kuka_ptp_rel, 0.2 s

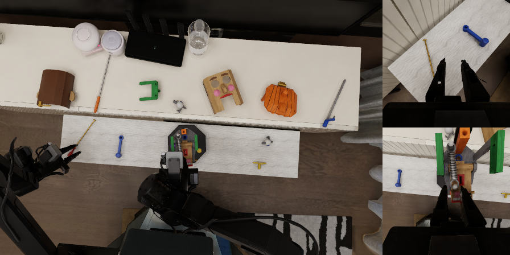R joints 67 112 -83 22 -53 42, 317 0 161, 61 6 -79, 9 -100 0, 18. L joints 34 126 -32 -51 -65 58, 311 397 -29, 53 -59 -61, -72 -70 5, 26. Camera 384 -34 870, 5 1 -100, 8 -100 -1

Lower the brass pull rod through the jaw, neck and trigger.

R: GRIP(17.7)
L: PTP_REL {A1 3.45, A2 3.03, A3 1.47, A4 -4.21, A5 1.32, A6 -0.65}
L: GRIP(26.5)
